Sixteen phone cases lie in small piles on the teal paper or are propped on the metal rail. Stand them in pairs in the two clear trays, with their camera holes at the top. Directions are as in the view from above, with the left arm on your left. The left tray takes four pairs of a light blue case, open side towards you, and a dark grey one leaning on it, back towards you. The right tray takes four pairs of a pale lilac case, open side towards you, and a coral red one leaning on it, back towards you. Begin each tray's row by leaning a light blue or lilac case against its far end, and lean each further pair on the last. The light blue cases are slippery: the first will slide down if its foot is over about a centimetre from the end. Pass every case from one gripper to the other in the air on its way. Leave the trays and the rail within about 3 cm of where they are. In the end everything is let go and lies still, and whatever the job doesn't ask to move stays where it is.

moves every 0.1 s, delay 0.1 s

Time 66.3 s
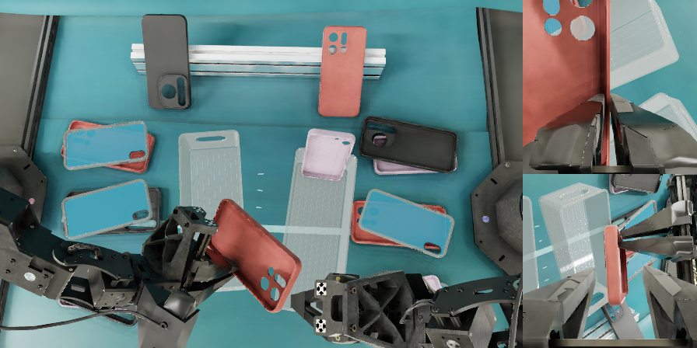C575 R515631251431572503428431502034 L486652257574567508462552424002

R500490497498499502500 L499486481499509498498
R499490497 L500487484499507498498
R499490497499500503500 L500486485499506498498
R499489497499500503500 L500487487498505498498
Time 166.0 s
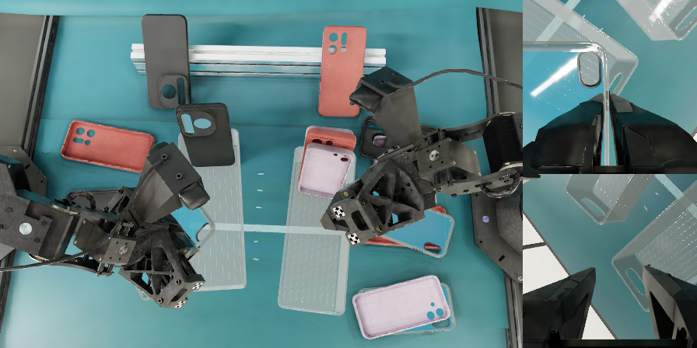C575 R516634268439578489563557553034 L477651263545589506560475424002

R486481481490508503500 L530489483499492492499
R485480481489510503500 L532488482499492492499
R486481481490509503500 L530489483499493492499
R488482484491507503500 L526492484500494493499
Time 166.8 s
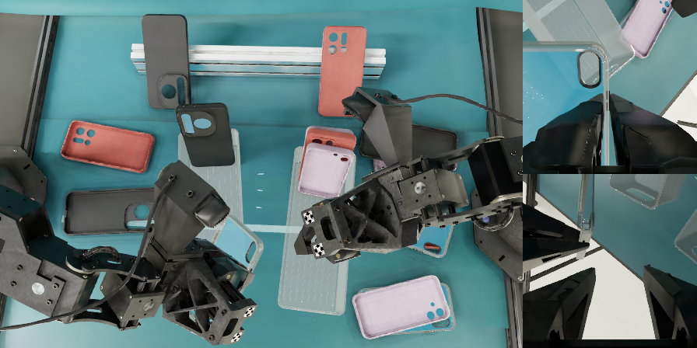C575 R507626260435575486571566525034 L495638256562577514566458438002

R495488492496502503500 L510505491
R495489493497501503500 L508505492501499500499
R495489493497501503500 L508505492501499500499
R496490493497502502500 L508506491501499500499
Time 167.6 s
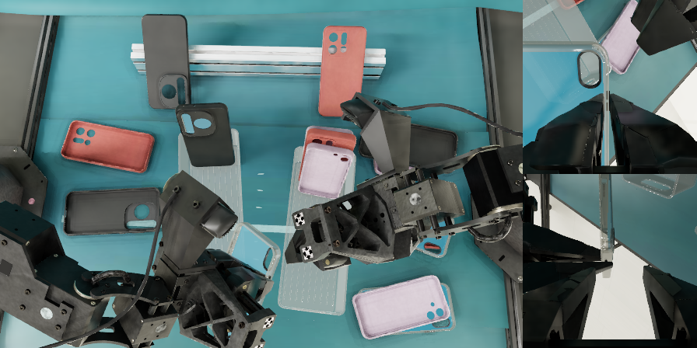C575 R504623258434574485572567516034 L500634254566573517567453442002

R498493497 L503509494
R499493496 L502510494
R499493496 L502510495
R499492497 L502510495
R500492496 L501510494
R499492497 L502511495
R499493497 L501511494
R499493496 L501511494
R499492497 L501510495
R499493497 L502511495
R499493497 L502511495
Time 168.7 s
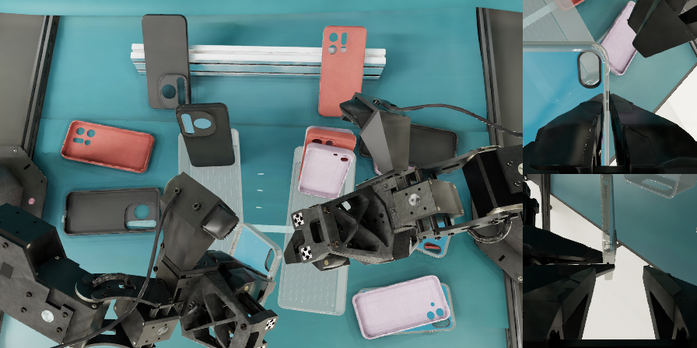C575 R504623258434574485572567516034 L500634253566573518567454442002

R499493497 L501508496
R499493497 L501507496
R499493497 L501507496
R499493497 L501506496
R499493497 L501506497
R499493497 L501506496
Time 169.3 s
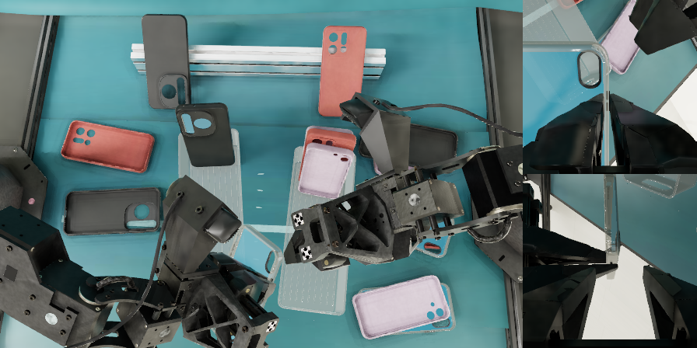C575 R504623258434574485572567516034 L500635253565574518567454442002

R499493497 L501504497
R500493497 L501502499
R499493497
R499493497
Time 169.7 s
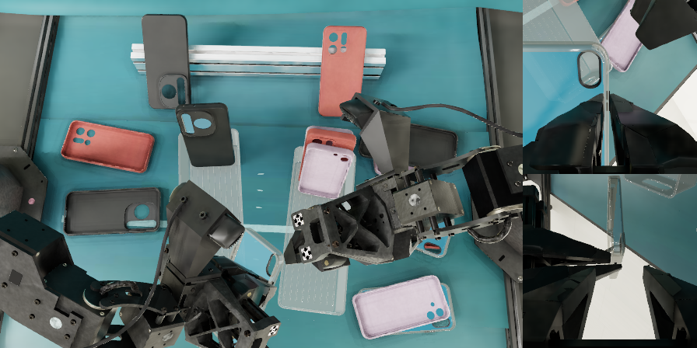C575 R504623258434574485572568516034 L501636252565574518567455442002

R499493497
R500493497
R500494498
R500494497
R500494497
R496497497499500503500
R493500496498500504500
R490506495498500503500
R490511496499500502500
R492512496499499502500
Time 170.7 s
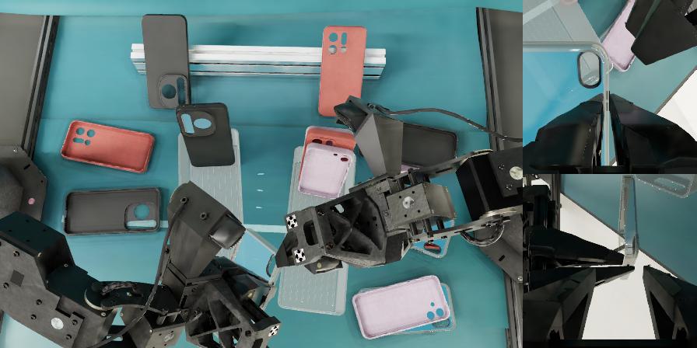C575 R501623257431571484570570514034 L501636252565574518568455442002

R493510497
R494509497
R495509498
R496508498
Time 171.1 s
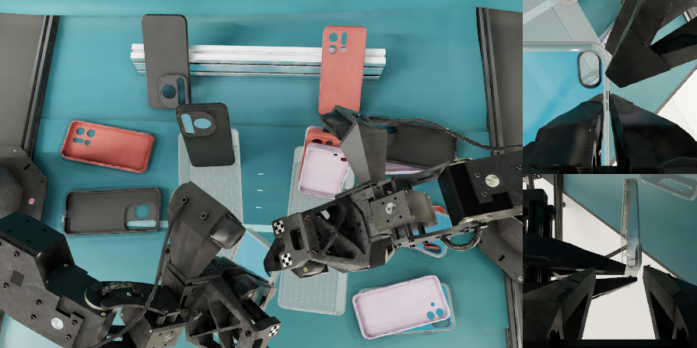C575 R499626256430570483569572513034 L501636252565574518567455441002

R496506498
R496507498
R497505498
R499502499
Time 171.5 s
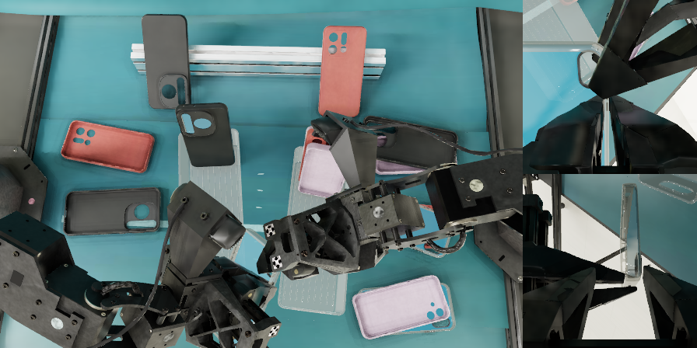C575 R497628256431570483569571513034 L501636252565574518567455441002

hold
R501499499500499500466
R501500499500500500466
R500497500500500502480
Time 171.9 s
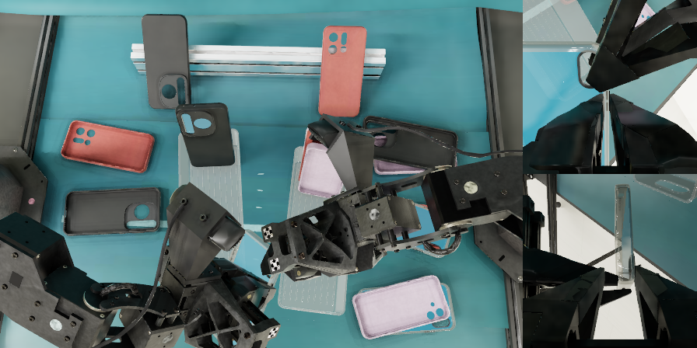C575 R497630255432571483570570514015 L500636251565574517567455441002

R498494502500500503490 L501500504
R498494501500500503491 L501500504
R498494502500501503491 L501500503
R499494501 L501500503
R499494502 L501500503
R498493502 L501500503
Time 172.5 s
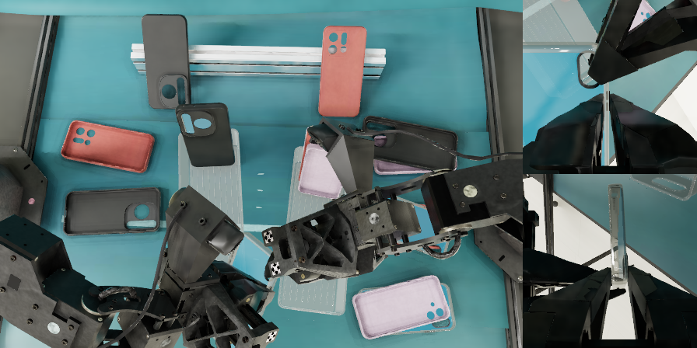C575 R497630254433572483570570514010 L500636251565574517567455441002

R499494502 L502500504
R498494502 L501500503
R499494502 L501499503
R499494502 L501500503
R498493502 L502500504
R498494502 L502500503
R499494502 L501499503
R499493502 L501500503
R499494502 L502500503
R499494502 L501500503
R499494502 L501500504
R499494502 L502500504
R499494502 L502500503
R499494502 L502500503499500499528
R499494502 L502500503499500499528
R500495502 L501500503500499500519
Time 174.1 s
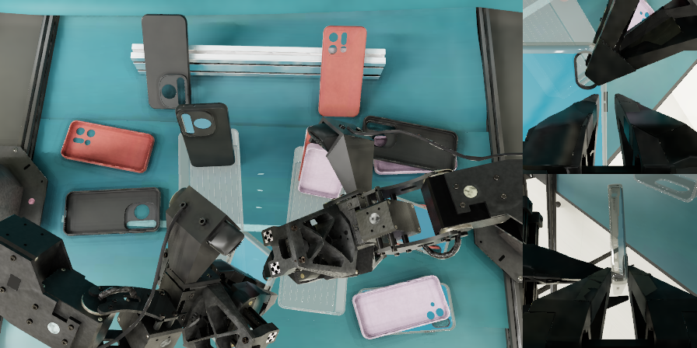C575 R497630255432571483569570514010 L500636250565574516566455441018

R500495500 L500502505
R500495499 L500501506
R501495499 L500502505
R501496499 L500502505
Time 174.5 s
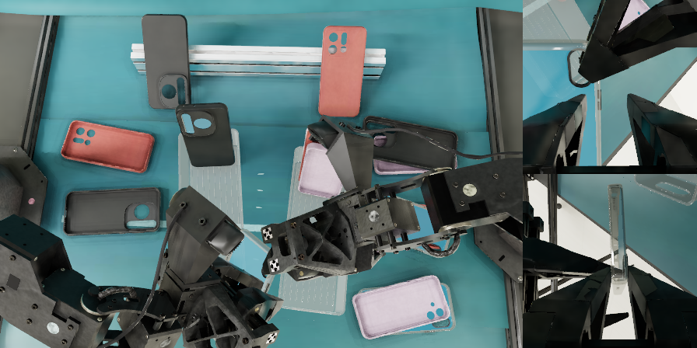C575 R497630255431571484569571514010 L500636250565574516566455441028

R501495500 L500502505
R501496500 L500502505
R501496499 L497498504
R501495499 L493493502
R501496499 L483486501500500500500
R501496499 L475479499499502500500
R501497502501498501491 L466483505501507503500
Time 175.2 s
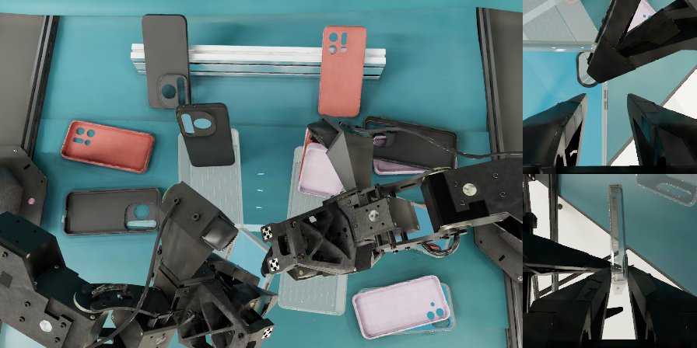C575 R496630255431570484569571514010 L498634252564574518568456441028

R499497504504496501491 L461493510502511506500
R500498504503496501491 L472499509501507505500
R498499508505495501491 L474506514501507506500
R495499512508493501491 L471512520502510508500
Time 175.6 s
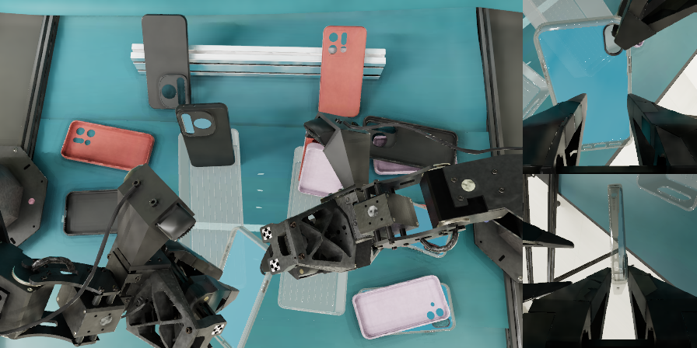C575 R496630256431570483567571520010 L487631253562577513563461433028

R495500512509492501491 L472512522502510508500
R493501513509491501491 L471512523502510508500
R493501515510490502491 L468514522502512509500
R493501514509491502491 L471514520502510509500
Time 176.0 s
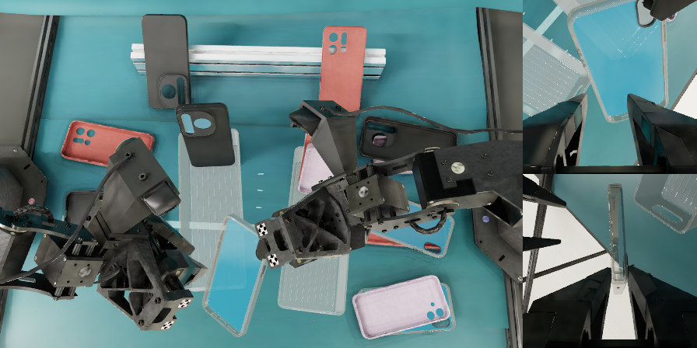C575 R495631260431571484563569535010 L477635260556583507555470422028

R493501514510492502491 L470515521502510509506
R492501514511490502491 L468516521502511510506
R493501512510491501491 L470514520501510509500
R492500514509491501491 L469516520501510509500
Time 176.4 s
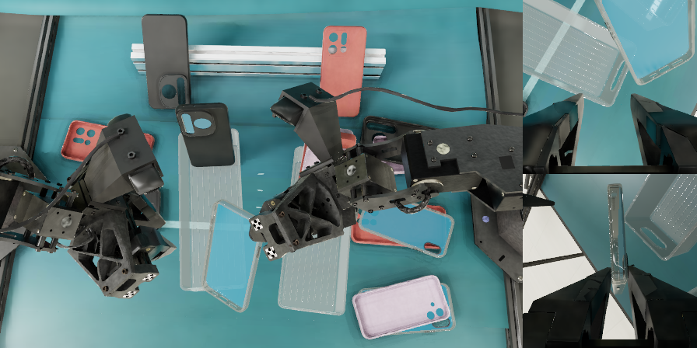C575 R494633264431571486556565552010 L467639268548588503546478414033

R492500515510490502491 L468517521502511510500
R493500514509491502491 L471516519502510509500
R492500514509491502491 L470516520502510509500
R492500514510490502491 L468517520502511510500
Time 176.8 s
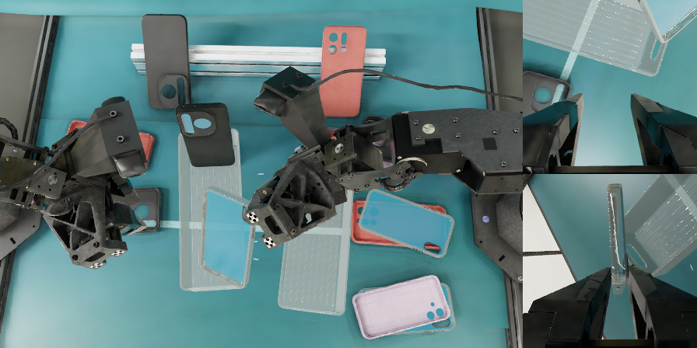C575 R492634269431571487547558566010 L457643275539592500534486407033

R493500513509491502491 L470516519501510510500
R493499514509491502491 L470517520501510510500
R492500515511490502491 L468518520502511511500
R492500513509491502491 L470517518501509510500
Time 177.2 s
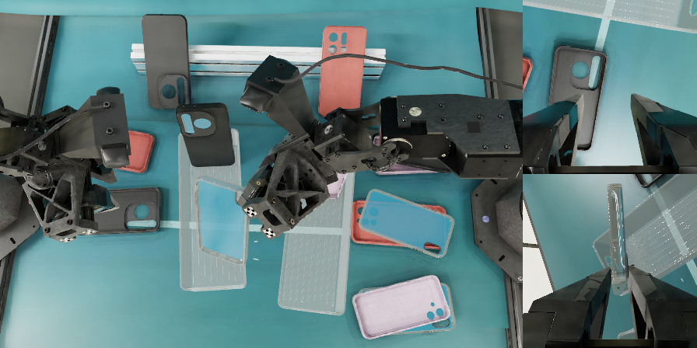C575 R491636274431572487537549579010 L446647282529596499520493402033

R492499513509491502491 L469517518501510510500
R492499514510490502491 L468517519502511510500
R493499513509491502491 L471516518501509509500
R492499514509492502491 L470517518501509510500
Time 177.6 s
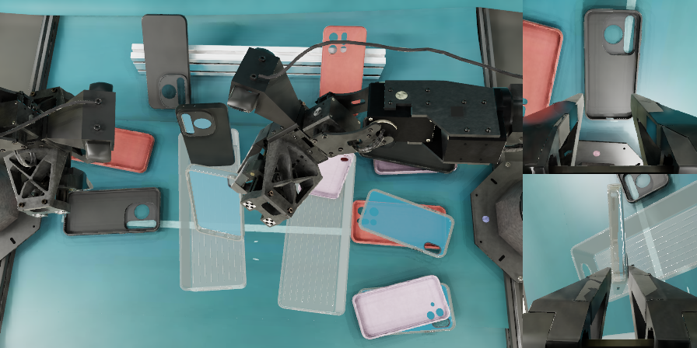C575 R489638279431572489526538589010 L436651290519598500505499400033

R492499514510490502491 L468518519502511511500
R492498512509491502491 L470516517501510510500
R492498514509491503491 L470516518501510510500
R492499515511489503491 L468518520502511511500
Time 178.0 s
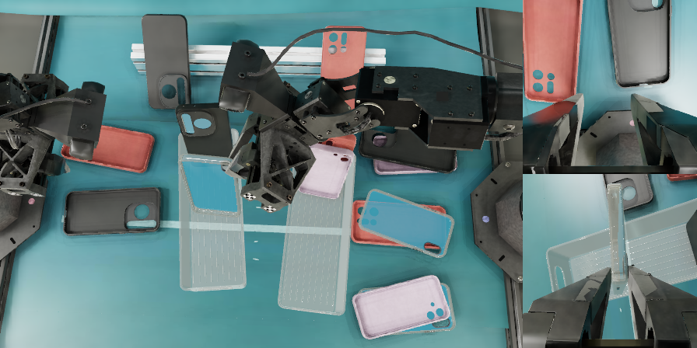C575 R488640284431572490514527595010 L425656297509600501490502401033

R493499513509492502491 L473515515501508509500
R492500513508492503491 L479513510500505507500
R491502514509490503491 L482511508500505507500
R493509515507493502491 L488509504499502505500
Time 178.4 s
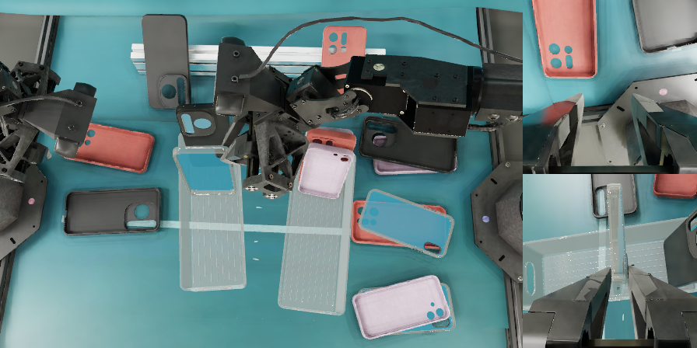C575 R487643290431572491501513599010 L417659303501600504478504403033

R495515513503496502491 L493507500499500503500
R497520509 L497506498
R500526506 L498505497
R501522504 L498505497498499502500
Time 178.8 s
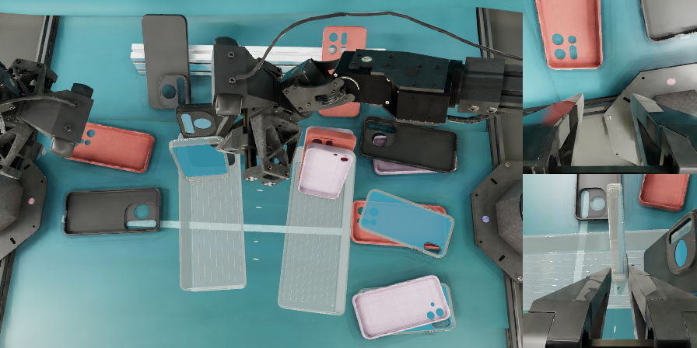C575 R485649295429570491494507600010 L415660304499600505476505403033

R502519504 L498505497
R502516502 L498506497497500502500
R502516502 L498506497497499502500
R502513502 L498506497498499502500
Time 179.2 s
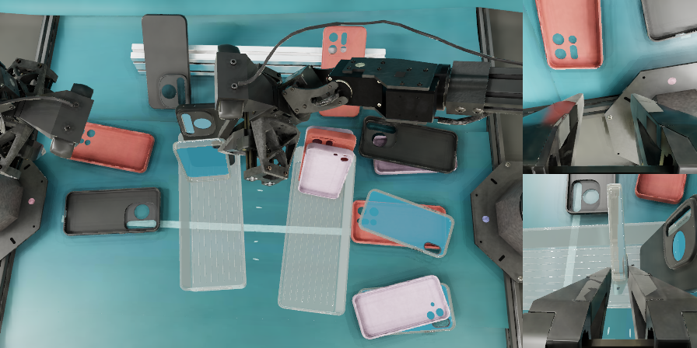C575 R485655297429570491494507600010 L415660305499600505476505403033

R502511502 L498505497498499502500
R502508501 L498506497498499502500
R502508500 L498506496497499502500
R502509500 L499505496498499502500
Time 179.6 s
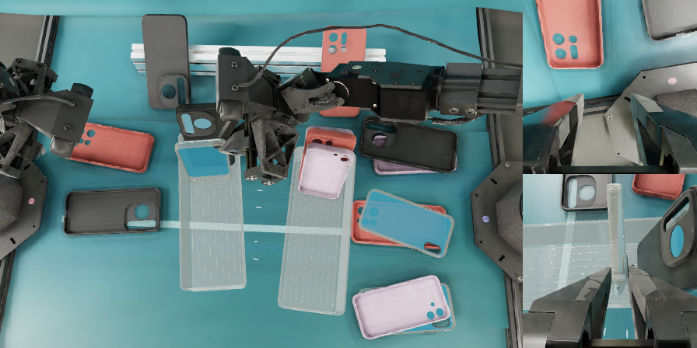C575 R484658298429570491495507600010 L415660305499600505476505403033

R502509501 L498506497498499502500
R503508501 L498506497498499502500
R503506499 L498506496498499502500
R502503498 L499505497498499502500
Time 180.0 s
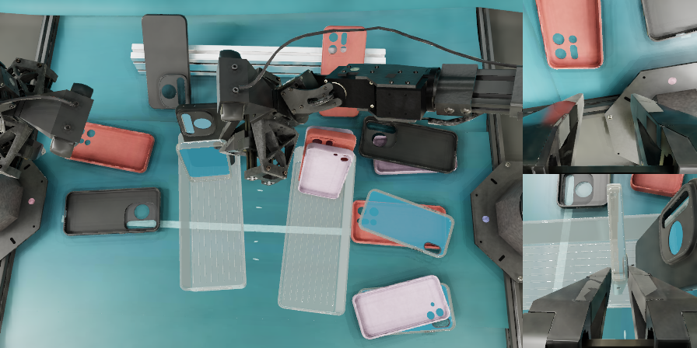C575 R484660298429570491495508600010 L415660305499600505476505403033

R503502498 L499505497
R503502498 L499505496497499502500
R503502498 L499505496498499502500
R502501498 L498506496498499502500
R502501497 L499505497
R502501498 L498505497498499502500
R502501498 L499505497498499502500
R502501499 L499506496497499502500
R502501498 L498506496497500502500
R501501498 L499505497
R502501498 L499505497
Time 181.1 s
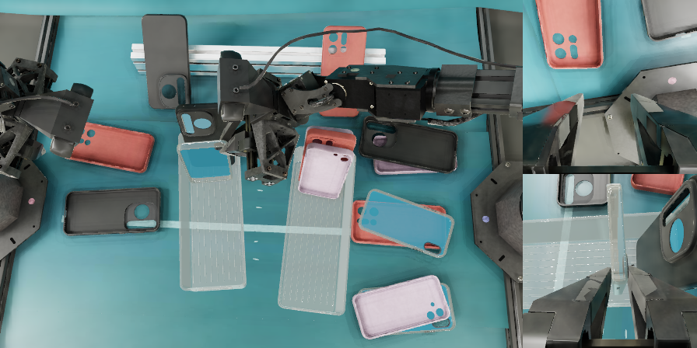C575 R485661298429570491495508600010 L415660305499600505476505403033

R502500499 L498505497498499502500
R502501499 L499505497498499502500
R502501499 L499505497498499502500
R502501499 L499505496498499502500
L499505496498499502500
L499505496497499502500
L498505497498499502500
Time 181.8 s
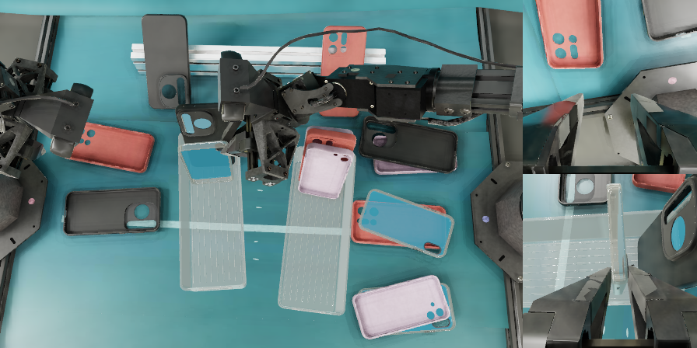C575 R485661298430570490495509599010 L415660305499600505476505403033

L499505497
L499505497498499502500
L499505497498499502500
L499505496497499502500
L499505496498499502500
R499497502500500500491 L499505497
R499496505500501499491 L499505497
R499495508 L499505496
R497493509500500499491 L499506496497499502500
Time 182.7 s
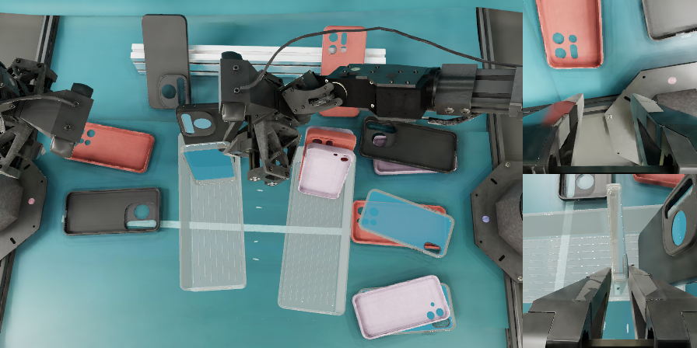C575 R486661298431572490495509599010 L415660305499600505476505403033

R496494510 L499505496
R496498511 L499505497
R495501510 L499505497
R495501507 L499506497
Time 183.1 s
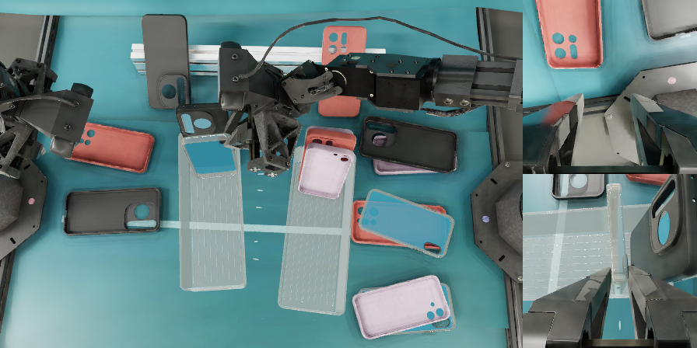C575 R486661301432572490495510599010 L415660305499600505476505403033

R495502505 L499505497
R495502504 L499506497
R496503502 L498506497
R496503502 L499505497
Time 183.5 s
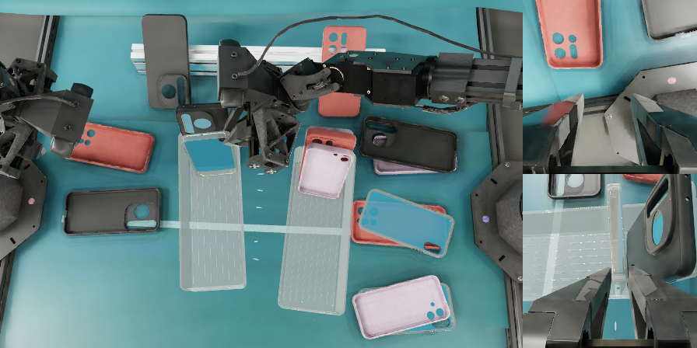C575 R486661302432572489495510599010 L415660305499600505476505403033

R497504502 L499505497
R498506503 L499505497
R499507502 L499505497
R499508501 L499506497498499502500
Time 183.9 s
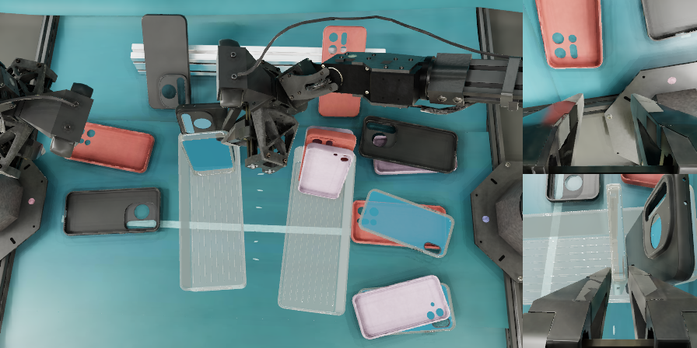C575 R485662302431571490495509599010 L415660305499600505476505403033

R500508502 L499505497
R500508501 L499505497
R500509501 L499505496498499502500
R500509501 L499505496
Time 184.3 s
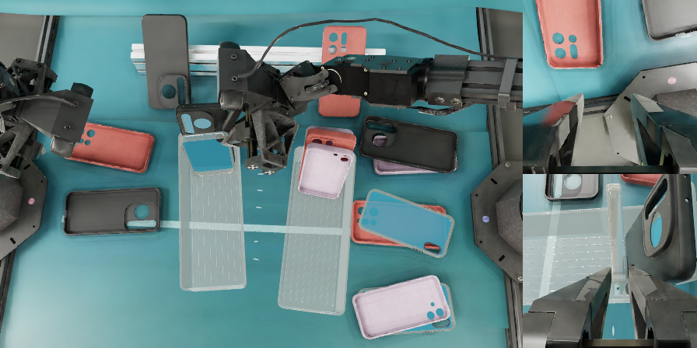C575 R485663302431571490495509599010 L415660305499600505476505403033

R500508501 L499505496
R500509500 L499506496497499502500
R500510501 L499505497
R500500500500500500491 L499505497
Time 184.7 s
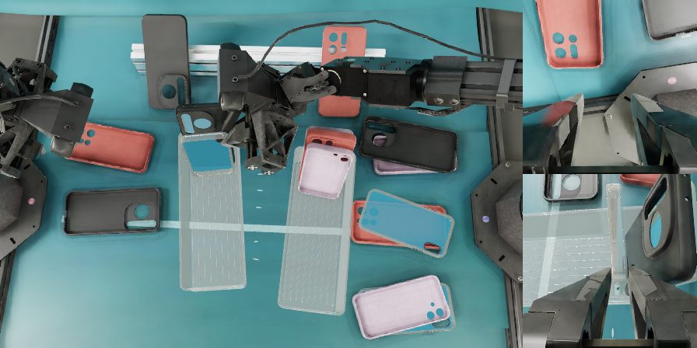C575 R485664302430571490495509599010 L415660305499600505476505403033

R500500500 L498505497
L498506497
L499505497
R500500501500500500514 L504511496498499502495
R500500503500500500505 L509516496497499502495
R500500503 L517526496497500502500
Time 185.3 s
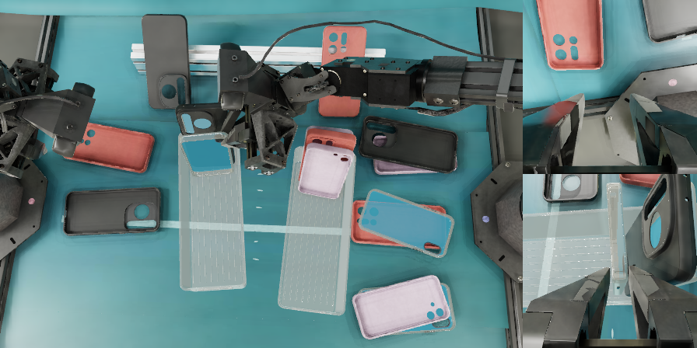C575 R485664303430571490495509599015 L416661305499600505477505403031

L523533495497500502500
L521532494497500502500
R500499501 L522533493497500501500
R502498502 L523535493497499502500
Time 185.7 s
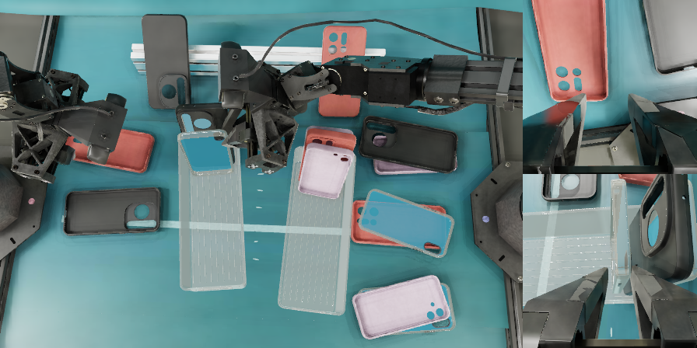C575 R485664303430571490495509599015 L423669305499600504476504403029

R502497501 L520533493497499502500
R505495501 L516527494497499502500
R507490501 L513523494497499501500
R513483502 L508515495
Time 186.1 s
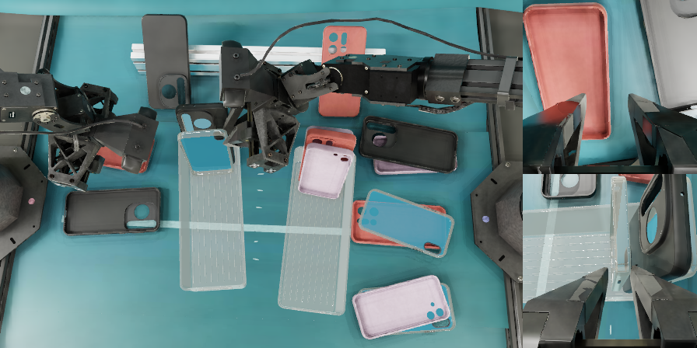C575 R486663303430571490494509599015 L430678304499600503476503403029

R517480502 L503508495
R521476494504498500500 L500505495
R524473486507497499500 L500504495
R521476474511494498500 L500504495
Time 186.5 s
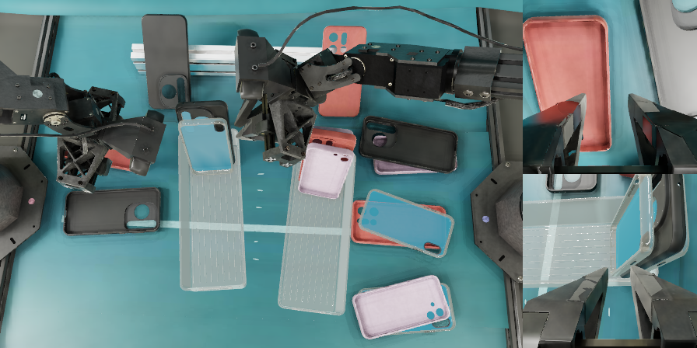C575 R492657304431572491494506600015 L432680304499600503476502403029

R517480463515491497500 L500504495
R511487465513492497500 L500504496
R510487466514492498519 L500504496
R511487467515492497519 L500503495
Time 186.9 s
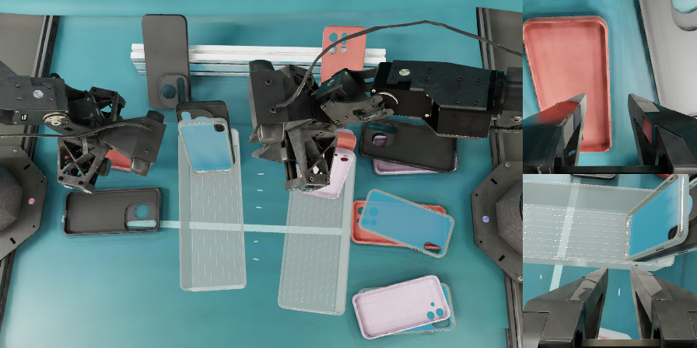C575 R498651294434575497486492599019 L432680304499600503476502403029

R509488468514492498511 L499503496
R509489466514491497500 L499503496
R509486465515491498500 L500503495
R508487469514492498500 L499503496
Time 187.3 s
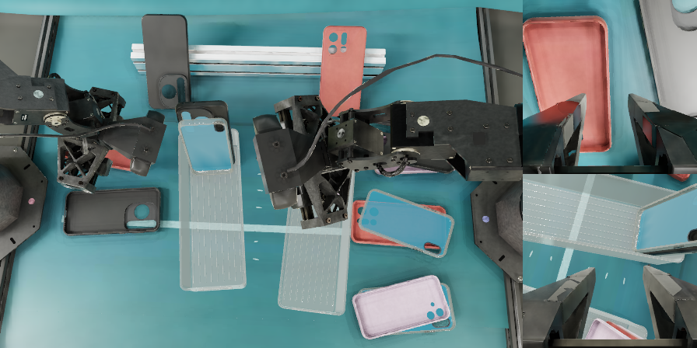C575 R502648284437578504476476594034 L432680304499600503476502403029

R507483468514492499500 L499503496
R507481466515492499500 L499503496
R505481468513493500500 L499503496
R505482466514492500500 L499503495
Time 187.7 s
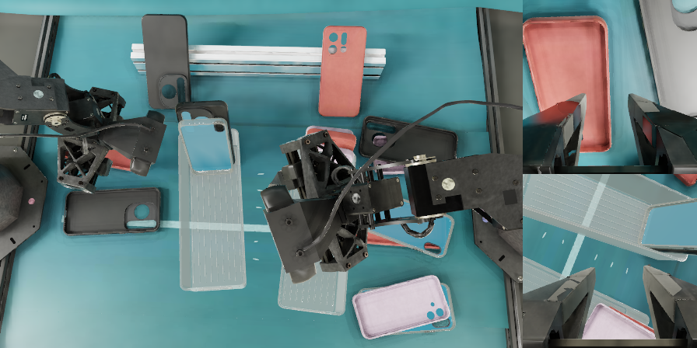C575 R506645274440579511466462586034 L432680304499600502476502403029

R507481466515492499500 L500503497
R505483468513493499500 L500502498
R505483466514493499500 L500502498
R506485465515493498500 L500501498
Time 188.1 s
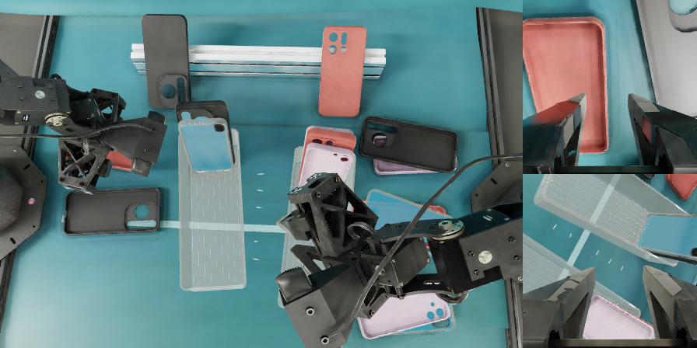C575 R510640264441578519457449575034 L432681304499600502476501403029

R505486468513493499500 L500501498
R505485466513493499500 L500501498
R505485466514493499500 L499502498
R505486468513493499500 L500501498
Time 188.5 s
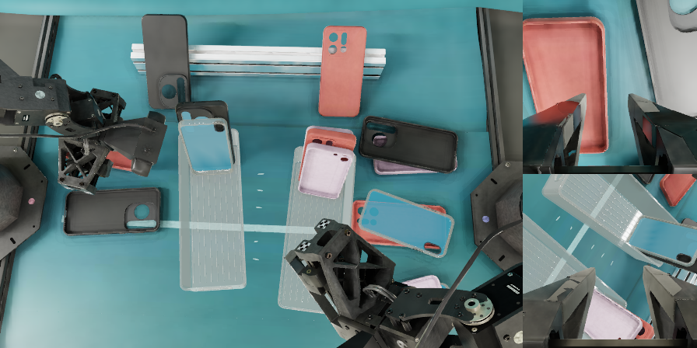C575 R513636255441576527449440562034 L432681304499600502477501403029

R505489470512493499500 L499502498
R503489475511495499500 L500501499
R503490479509496500500 L499502499
R502491482507496500500
